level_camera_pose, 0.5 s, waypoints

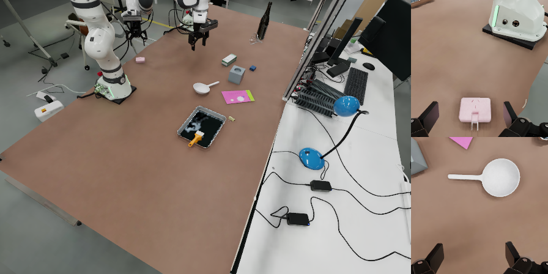R 0 630 1133, 0 100 -1, -71 -1 -70, 87. L -446 760 1336, 13 65 -75, -99 0 -17, 87. Camera 867, 6 82 58, 100 -7 0
R500658533500600499429499430087 L388690584513565425401500483087

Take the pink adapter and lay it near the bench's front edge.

L388691584513564425401500483087
